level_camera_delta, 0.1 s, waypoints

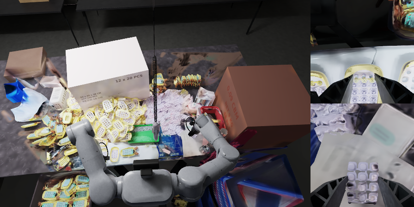R 299 1369 570, -11 99 7, 78 4 62, 41. L -395 1383 363, -1 100 7, -100 0 -5, 31. Camera 1407, 0 85 53, 100 0 0

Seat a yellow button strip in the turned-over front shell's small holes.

R500500501500500500493 L500506501500501500493
